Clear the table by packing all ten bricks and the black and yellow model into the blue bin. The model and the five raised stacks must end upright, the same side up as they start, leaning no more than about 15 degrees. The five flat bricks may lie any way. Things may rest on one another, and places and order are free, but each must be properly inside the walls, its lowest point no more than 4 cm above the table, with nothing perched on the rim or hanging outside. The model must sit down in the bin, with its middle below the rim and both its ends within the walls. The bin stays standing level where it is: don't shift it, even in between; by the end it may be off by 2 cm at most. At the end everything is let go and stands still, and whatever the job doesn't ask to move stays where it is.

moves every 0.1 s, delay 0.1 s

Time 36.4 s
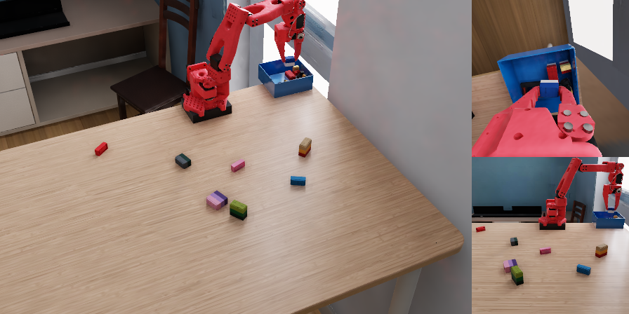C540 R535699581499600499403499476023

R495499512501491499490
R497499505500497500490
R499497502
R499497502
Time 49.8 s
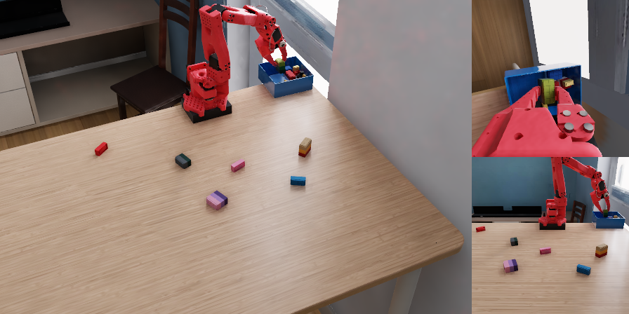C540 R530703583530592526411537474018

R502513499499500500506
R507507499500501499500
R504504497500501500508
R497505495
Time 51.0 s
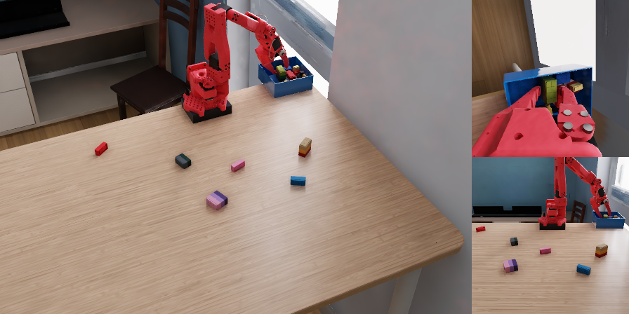C540 R531708583530592526411537473025

hold
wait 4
R499494501
R499488501
R500477500
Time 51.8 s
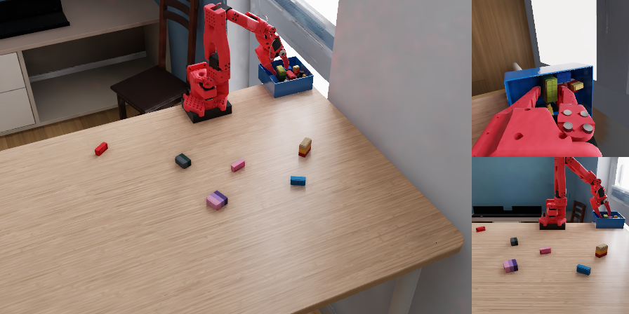C540 R530708582530592525411536473025

R502468501
R503476493500502499506
R501490483498505501506
R502497468496510504500
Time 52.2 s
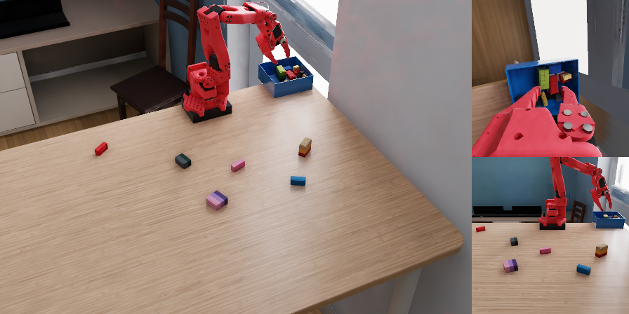C540 R531699580530592524410536475028

R504499456494514505500
R506497449494518505500
R507496448495519506500
R506499448495520508500
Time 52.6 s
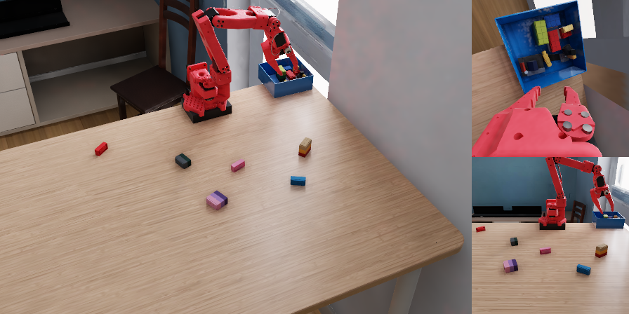C540 R533698562527596510404528492030

R505501449496520510500
R507503448498520511500
R508504446499520511500
R508505443501520510500
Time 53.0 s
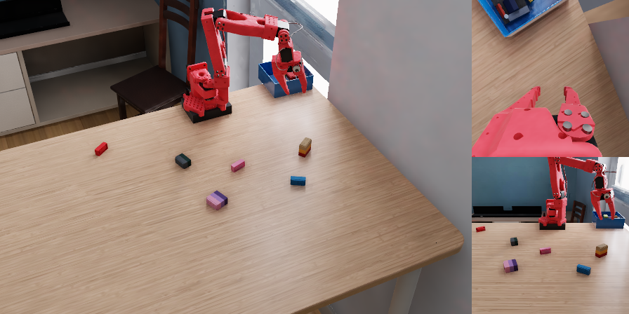C540 R536698540516599499403516518030

R508506441502520509500
R506507445503517508500
R503508449503514507500
R501507464502509504500
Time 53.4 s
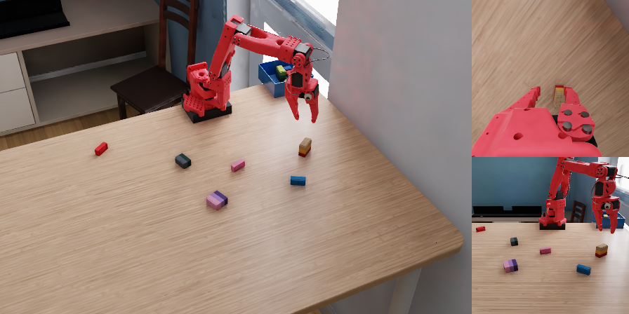C540 R539701516504600499410504542030

R500506478502506503500
R500503491501503502500
R499502497
hold
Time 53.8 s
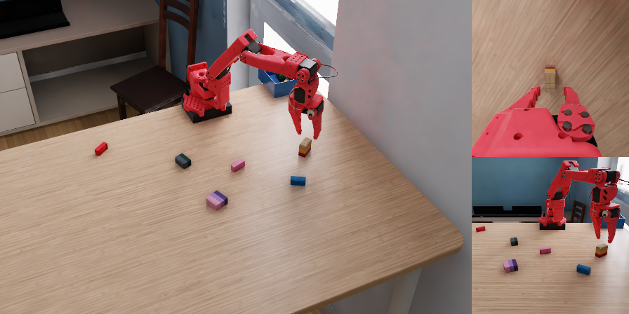C540 R539703508501600500413501549030

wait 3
R500506499
R500512498
R500516500
R500516501
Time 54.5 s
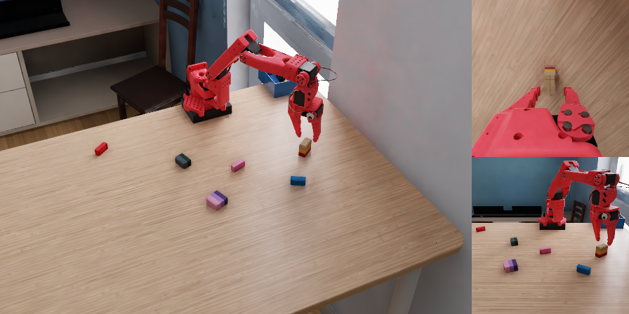C540 R539705507501600500413500550030

R503511499
R505507498500500499500
R504503499499500499470
R502501500499500499470
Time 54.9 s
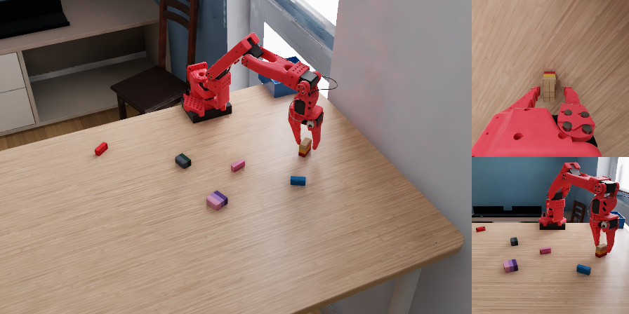C540 R539709507499600501413499550025

R502501499499500499481
R502500500500499499486
R501500500500500500486
R501501500500500500486
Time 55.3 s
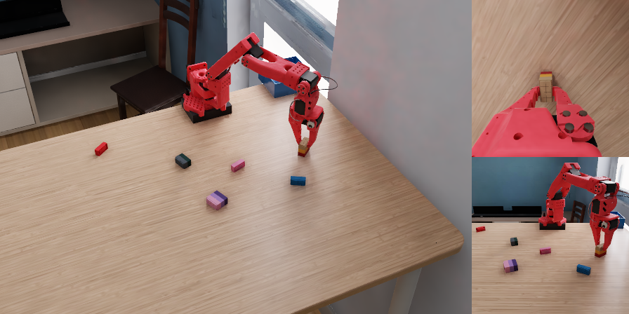C540 R540709507500600501413500550016

hold
hold
hold
hold
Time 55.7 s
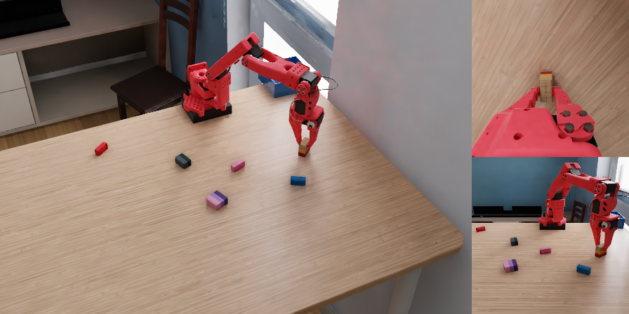C540 R540709507500600500413500550016

R500492501
R500484502
R500470510500493500490
R500459518499487499490
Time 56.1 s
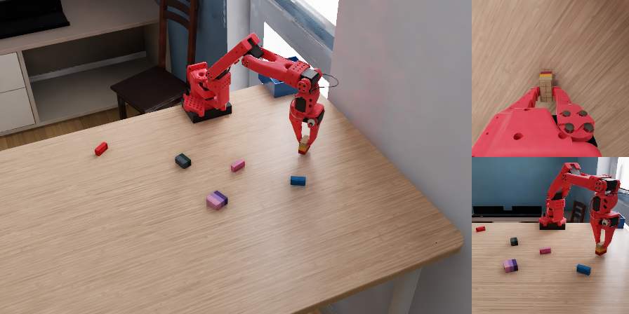C540 R540706507499600501413499549016

R498466538499472498490
R494480553499461499490
R488492562500451500490
R487496562500446498490
